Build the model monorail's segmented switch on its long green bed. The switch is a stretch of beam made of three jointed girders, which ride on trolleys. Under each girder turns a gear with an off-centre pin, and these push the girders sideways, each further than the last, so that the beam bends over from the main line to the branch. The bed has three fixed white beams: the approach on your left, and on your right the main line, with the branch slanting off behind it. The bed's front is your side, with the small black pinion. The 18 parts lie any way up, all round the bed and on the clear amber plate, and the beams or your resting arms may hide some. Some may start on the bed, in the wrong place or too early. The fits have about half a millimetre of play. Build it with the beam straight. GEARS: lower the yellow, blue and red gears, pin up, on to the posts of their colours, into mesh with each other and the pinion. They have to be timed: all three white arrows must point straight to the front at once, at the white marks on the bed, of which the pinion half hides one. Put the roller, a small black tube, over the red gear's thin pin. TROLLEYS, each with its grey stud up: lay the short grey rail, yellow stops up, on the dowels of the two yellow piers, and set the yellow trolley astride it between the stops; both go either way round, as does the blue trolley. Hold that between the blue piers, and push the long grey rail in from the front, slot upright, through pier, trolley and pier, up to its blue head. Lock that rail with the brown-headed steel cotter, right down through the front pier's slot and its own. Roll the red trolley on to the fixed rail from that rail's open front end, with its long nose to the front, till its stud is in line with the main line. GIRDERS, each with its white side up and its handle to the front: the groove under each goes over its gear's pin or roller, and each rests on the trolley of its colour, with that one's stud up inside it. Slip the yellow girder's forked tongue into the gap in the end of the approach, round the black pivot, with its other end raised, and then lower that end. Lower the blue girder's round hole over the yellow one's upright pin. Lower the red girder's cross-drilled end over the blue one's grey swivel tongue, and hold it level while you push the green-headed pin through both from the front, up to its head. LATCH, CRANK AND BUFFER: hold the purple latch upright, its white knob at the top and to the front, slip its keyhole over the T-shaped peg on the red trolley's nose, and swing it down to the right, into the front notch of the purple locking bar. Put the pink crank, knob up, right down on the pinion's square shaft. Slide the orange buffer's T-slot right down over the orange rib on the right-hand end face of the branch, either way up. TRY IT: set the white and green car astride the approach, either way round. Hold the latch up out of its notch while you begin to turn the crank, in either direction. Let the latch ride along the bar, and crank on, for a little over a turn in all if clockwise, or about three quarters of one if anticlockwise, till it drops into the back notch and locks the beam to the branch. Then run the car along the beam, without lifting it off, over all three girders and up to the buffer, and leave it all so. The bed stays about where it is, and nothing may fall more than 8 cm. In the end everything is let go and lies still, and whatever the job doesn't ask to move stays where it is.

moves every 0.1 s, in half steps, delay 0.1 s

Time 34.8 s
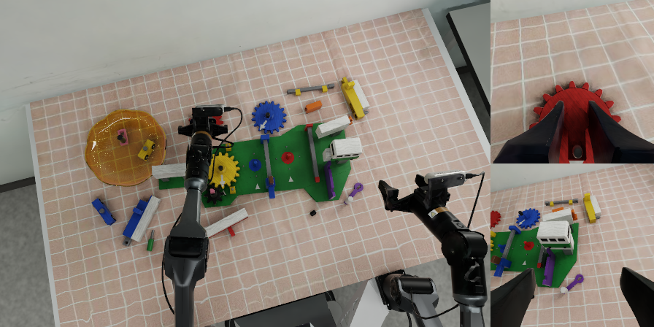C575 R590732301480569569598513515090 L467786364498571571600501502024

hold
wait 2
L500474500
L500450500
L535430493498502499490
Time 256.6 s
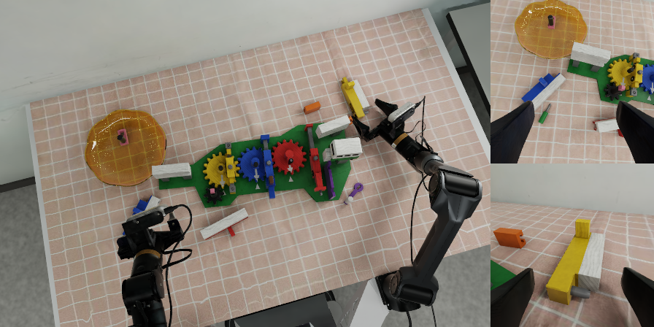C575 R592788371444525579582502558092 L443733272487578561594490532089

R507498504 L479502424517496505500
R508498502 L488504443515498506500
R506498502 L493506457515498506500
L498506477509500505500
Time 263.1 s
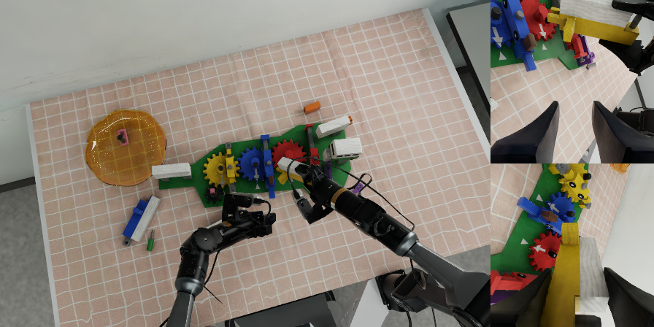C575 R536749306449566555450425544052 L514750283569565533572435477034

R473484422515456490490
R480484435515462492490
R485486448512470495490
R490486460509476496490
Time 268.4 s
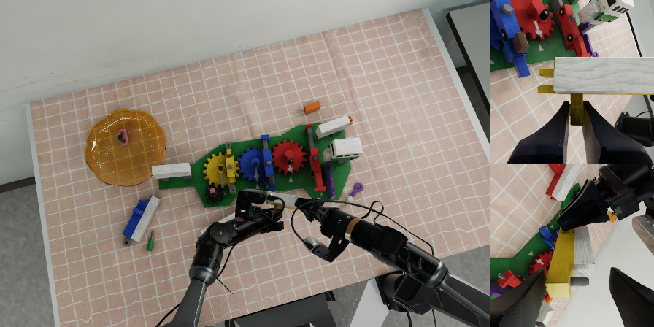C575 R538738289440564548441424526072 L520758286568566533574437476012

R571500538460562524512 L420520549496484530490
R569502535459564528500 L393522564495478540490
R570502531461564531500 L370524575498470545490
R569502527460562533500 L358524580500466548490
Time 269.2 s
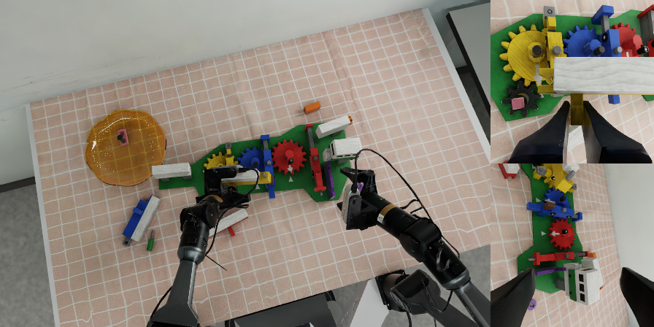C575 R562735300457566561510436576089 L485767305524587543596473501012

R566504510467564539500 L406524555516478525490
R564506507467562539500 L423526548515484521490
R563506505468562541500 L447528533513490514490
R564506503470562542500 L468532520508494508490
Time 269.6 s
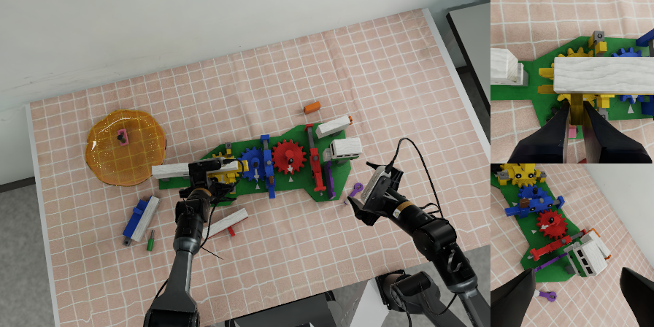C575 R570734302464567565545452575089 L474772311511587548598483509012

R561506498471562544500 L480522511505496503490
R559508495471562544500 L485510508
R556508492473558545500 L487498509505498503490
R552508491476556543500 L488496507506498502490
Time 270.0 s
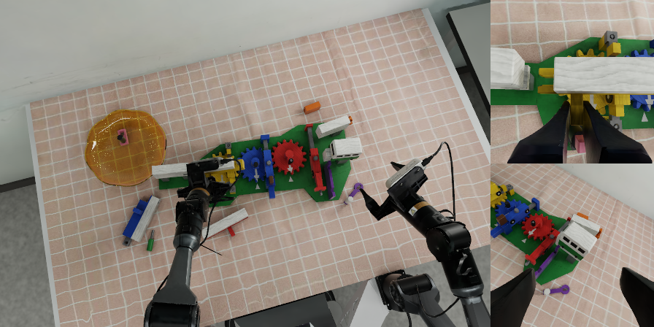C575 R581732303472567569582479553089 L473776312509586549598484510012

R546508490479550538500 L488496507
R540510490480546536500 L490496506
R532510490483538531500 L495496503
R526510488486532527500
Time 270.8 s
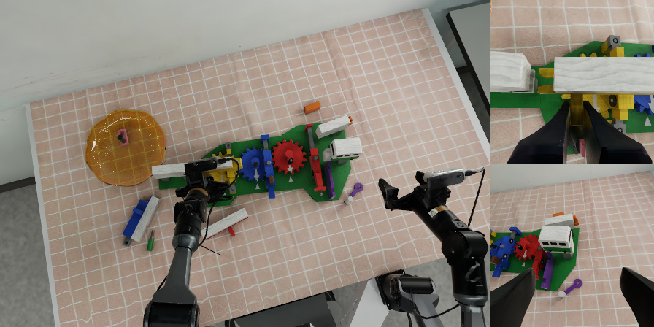C575 R590730302480567571598510518089 L471776313508586551598485511012

R500516492493502502500
R500514492493500502500
R500514492494500500500
R500514494494498500500
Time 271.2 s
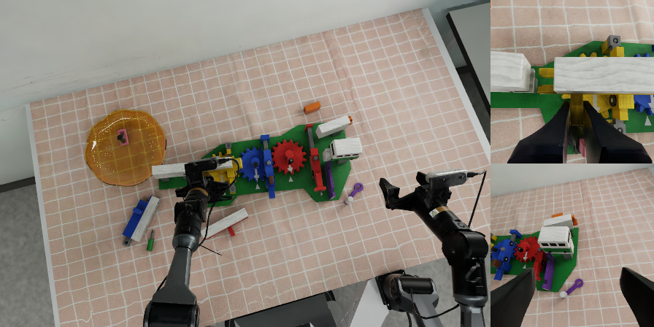C575 R590730302480567571598512516089 L471776313508586551598485511012

R499512496
R499508496
R499504498
hold
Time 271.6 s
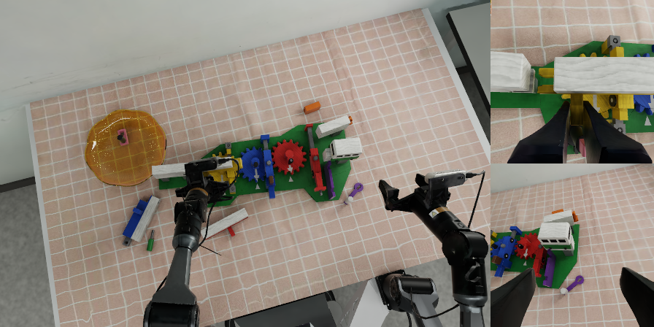C575 R590731301479569570598513517089 L471776313508586551598485511012

hold
hold
L496500501499502502490
L491498502499502504490
L489498501
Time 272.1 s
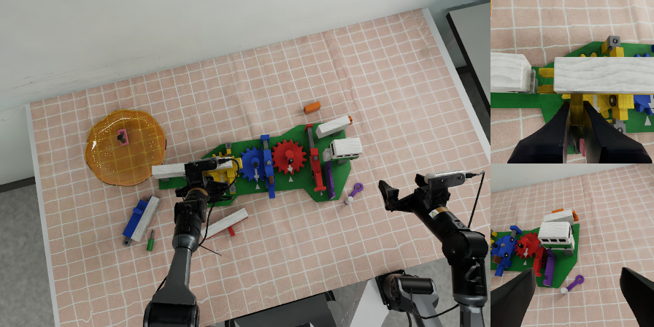C575 R590732301479569570598513517089 L471776313508585551598485510012

L490498499
L492498500
L492498500
L494500498
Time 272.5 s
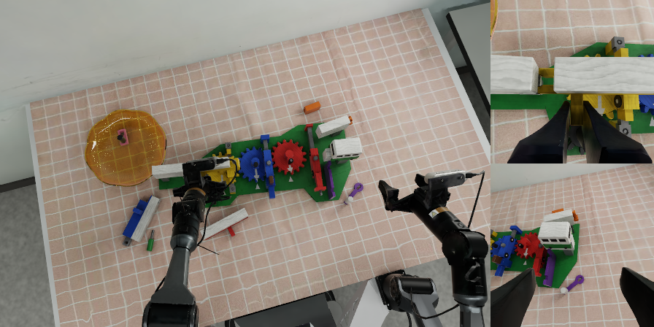C575 R590732301479569570598513517089 L469776313507585552599487510012

L494500498
L494500498499500502490
L495500497
L497500497
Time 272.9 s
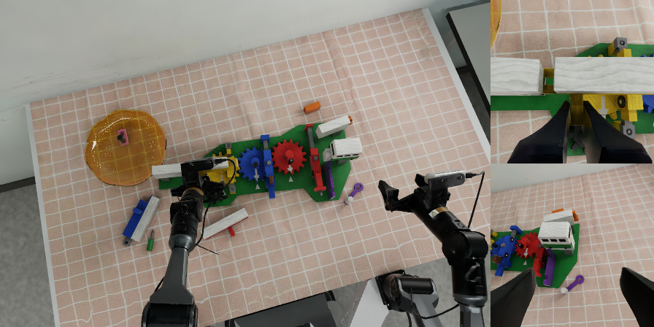C575 R590732301479569570598513517089 L468775313506585552599487509012

hold
hold
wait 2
L499502498499500504490
L492502498
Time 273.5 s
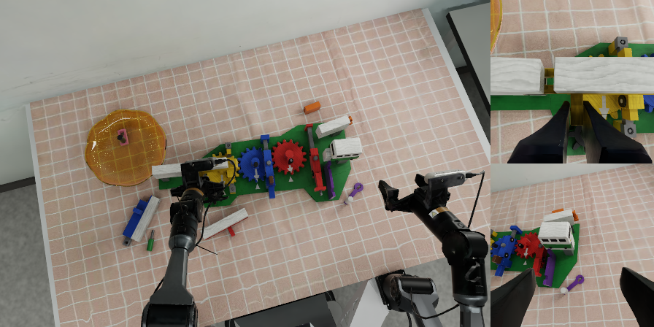C575 R590732301479569570598513517089 L468775313506585552599488509012

L488502497499498504490
L486502498498498506490
L484504498498498508490
L486502498
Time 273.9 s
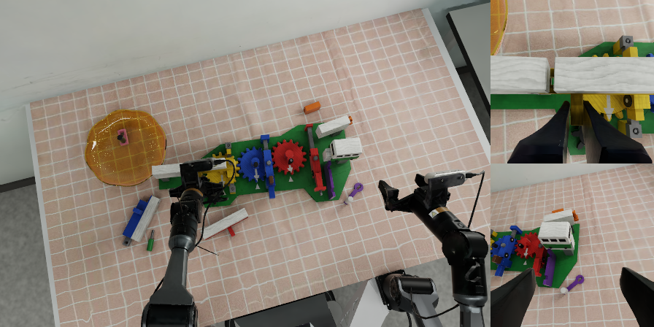C575 R590732301479569570598513517089 L466776313503586551599491509012

L490504499498498506490
L492504500498498506490
L492506500498498506490
L492506500498496506490
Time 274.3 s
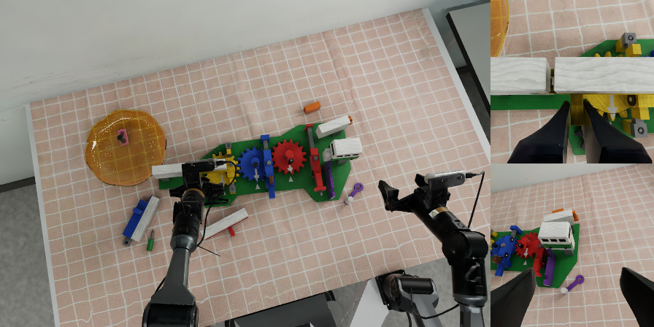C575 R590732301479569570598513517089 L466776313500586551600495508012

L494506500498496506490
L494508498498498508490
L496508499497500512490
L496510499496500514490
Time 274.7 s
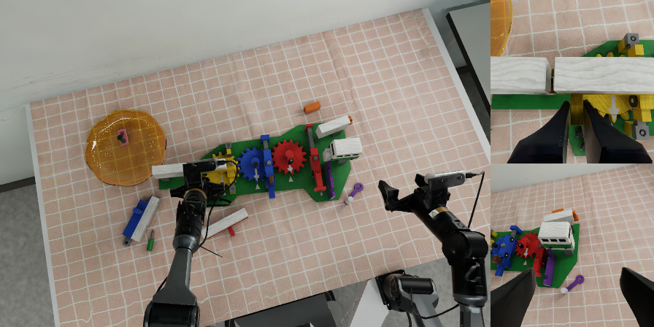C575 R590732301479569570598513517089 L466776313497586551599498510012

L496510499495502511490
L496510499495502509490
L496510499496504507490
L496512499494504507490
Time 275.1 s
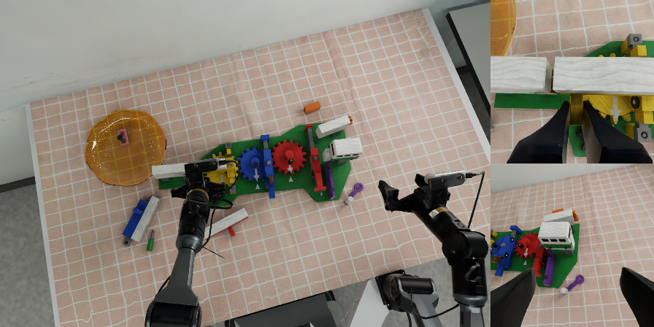C575 R590732301479569570598513517089 L466776313494586551599500512012

L496512499494504507490
L496510499497504505490
L496510499497504505490
L496510499497504505490
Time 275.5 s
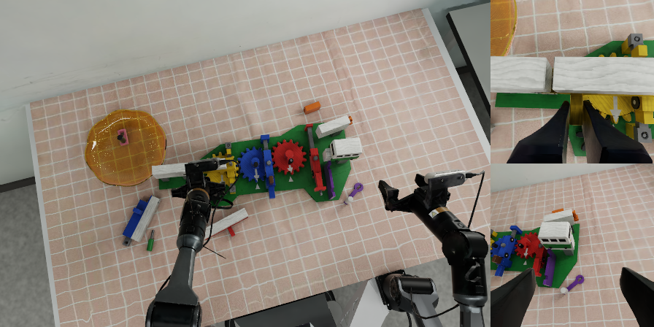C575 R590732301479569570598513517089 L466776313493586551599500512012

L496510499497504503490
L500500500500500500490
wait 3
L500500500500498492490
L498498499503498482490
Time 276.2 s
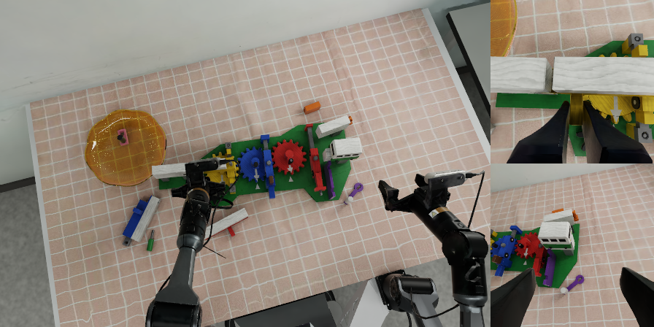C575 R590732301479569570598513517089 L466776313493586551599501512012

L494500498502498484490
L492502500503496490490
L496500499503496495490
L498500499503496497490
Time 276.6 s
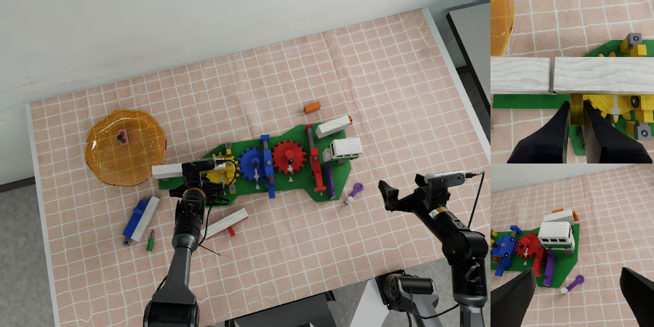C575 R590732301479569570598513517089 L465776313498586550599497510012

L498500499503496497490
L500500500503496497490
L498500499503494497490
L498500499503494497490
L497500497502496494490
L495498497502498492490
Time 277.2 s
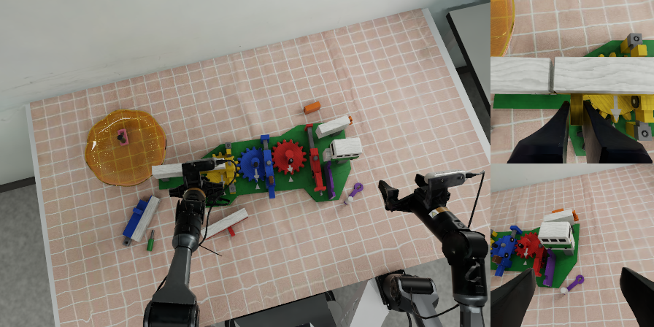C575 R590732301479569570598513517089 L465776313497586550599497511012

L493498496502498492490
L493498496503496495490
L497498497503494495490
L497498497503494495490
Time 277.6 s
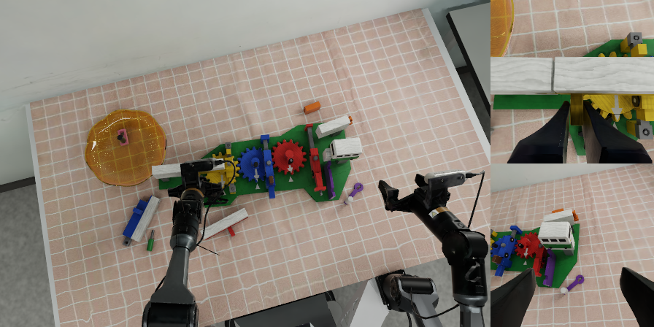C575 R590732301479569570598513517089 L465776313499586550599496509012

L497498497502494494490
L497498497502494494490
L499498498501496496490
L499498498501496496490
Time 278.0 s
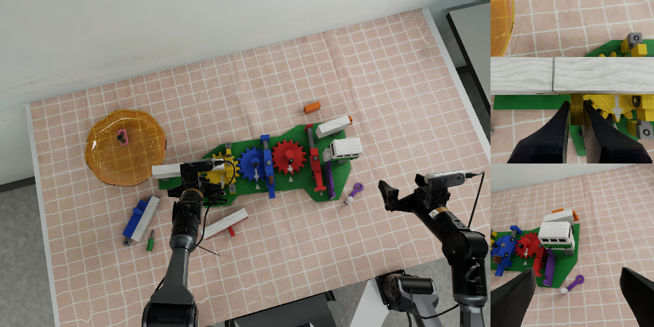C575 R590732301479569570598513517089 L464776313499586551599496509012

hold
hold
hold
hold
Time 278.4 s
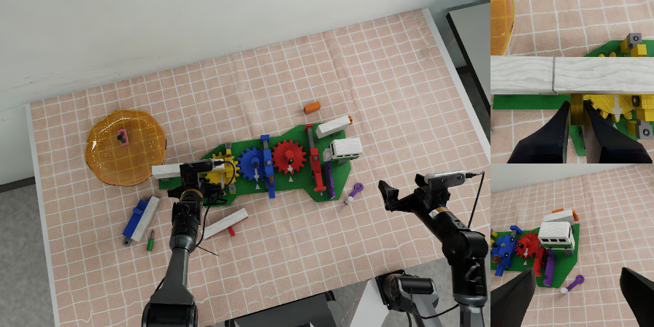C575 R590732301479569570598513517089 L464776313500586551599495509012

hold
hold
hold
L502500499499498502490
L508500500499500504490
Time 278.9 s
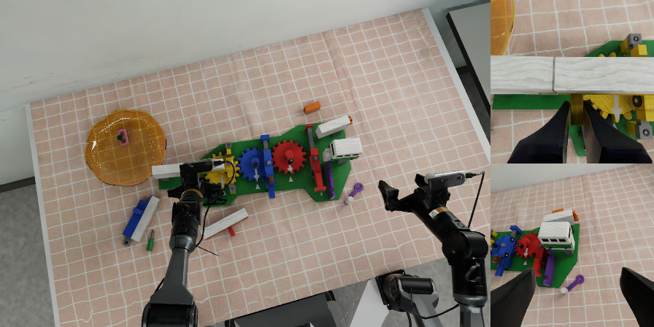C575 R590732301479569570598513517089 L465776313500586551599494510012

L508502500498500508490
L506504500497502510490
L509504498497502510490
L509506498497502510490
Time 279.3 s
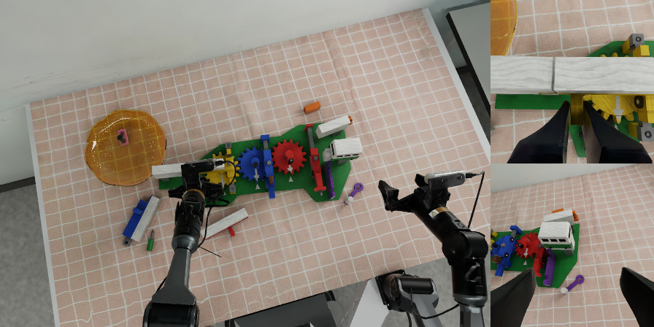C575 R590732301479569570598513517089 L464777313496586552599498511012

L511506499496502507490
L511506499496502507490
L511506499497502505490
L511506499
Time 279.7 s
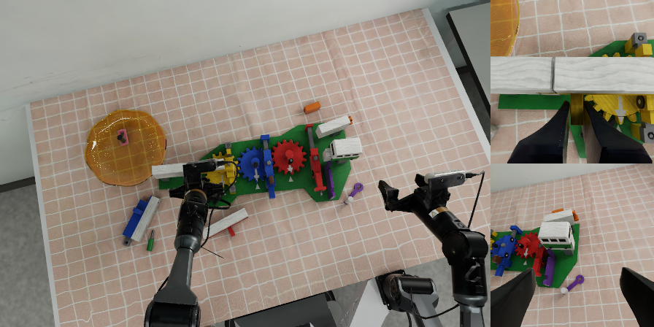C575 R590732301479569570598513517089 L464777313493585552599501511012

L511506499
L511506499
L511504499
L506506500
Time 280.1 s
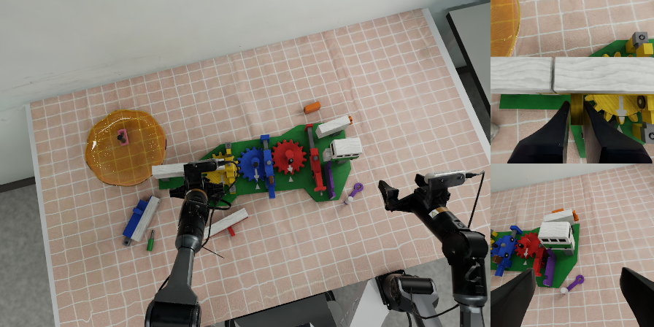C575 R590732301479569570598513517089 L464777313492586551599502511012

L506504500
L506504500
L506504500
L506504500
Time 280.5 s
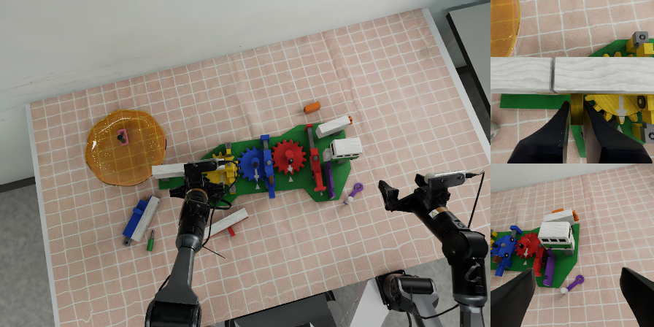C575 R590732301479569570598513517089 L464777313492586551599503511012

L506504500
L506504500
L504504499
hold
hold
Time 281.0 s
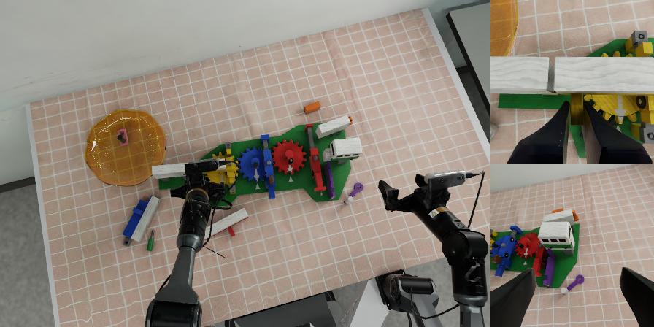C575 R590732301479569570598513517089 L465777313492586551599503511012

L500502500499502502518
L500502500499502502518
L500500500500502500513
L495496503
L495494505
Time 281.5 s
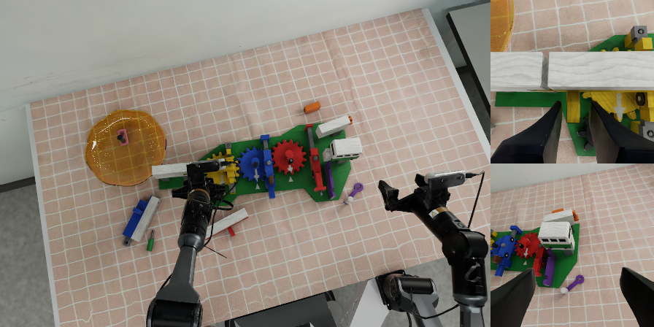C575 R590732301479569570598513517089 L466778312492587549599503510028

L495494503
L495494503
L497494503
L499494504
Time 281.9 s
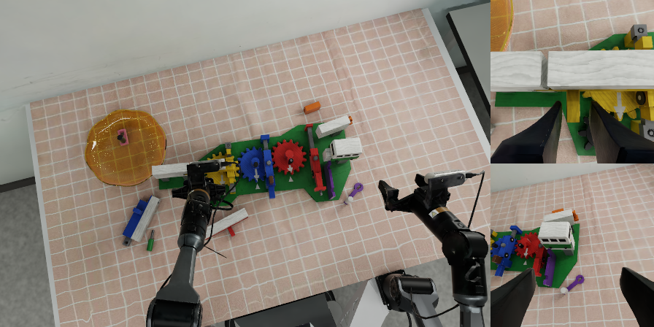C575 R590732301479569570598513517089 L466778312492587549599503510028

L500470492
L502448478502498499500
L490434468497508510500
L477432463492518521500
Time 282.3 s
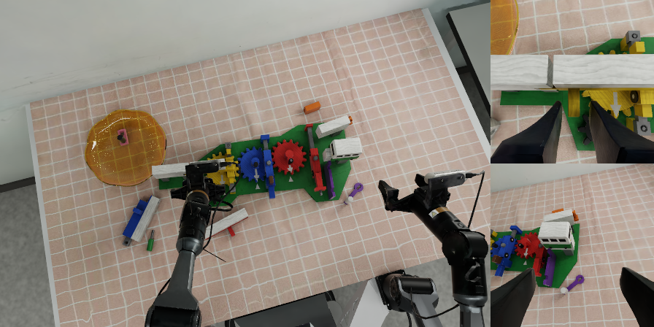C575 R590732301479569570598513517089 L465771310492586551600503509028

L464438463484536537509
L455438467480548544509
L450438470478556550500
L449442467476558550500
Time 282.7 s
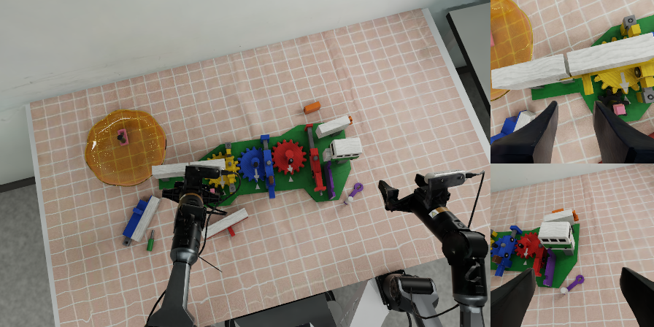C575 R590732301479569570598513517089 L459762305486588545596524484037

L445472473474558549500
L442502478472560550500
L439522481472560550500
L439532481470560548500
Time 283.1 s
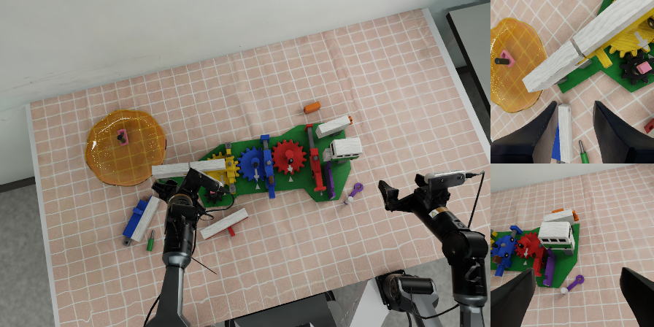C575 R590732301479569570598513517089 L452759302478589541579540454037

L439542479465560546500
L441544480463560544500
L444542479463562544500
L444540477462562541500
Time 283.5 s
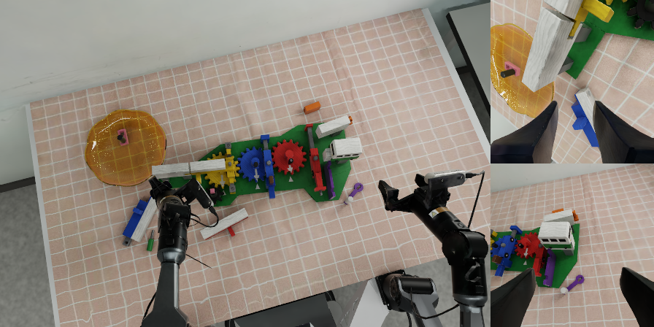C575 R590732301479569570598513517089 L441764299469589534542545421037

L444538477460562539500
L444538477461562537500
L449536476460560535500
L450536476460560533500
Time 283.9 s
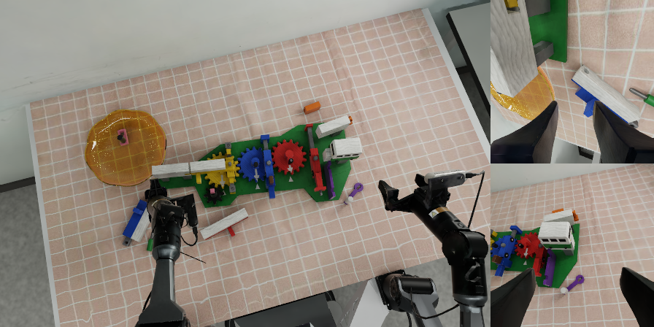C575 R590732301479569570598513517089 L433769296463588529508534406037

L456532478463554529500
L460530479464548526500
L468524481470540521500
L472522482472536517500
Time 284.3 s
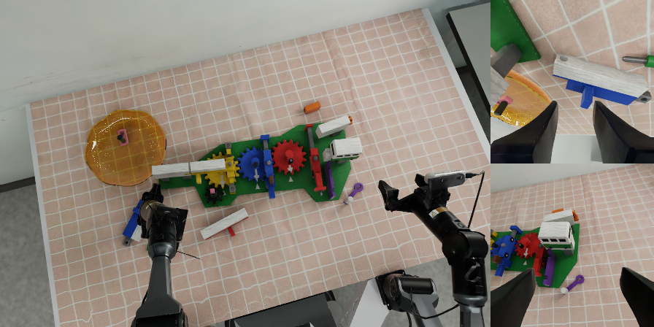C575 R590732301479569570598513517089 L427773293457587524473513404037

L478518484478528513500
L481516487480522511500
L488512491488514507500
L491510494493506504500
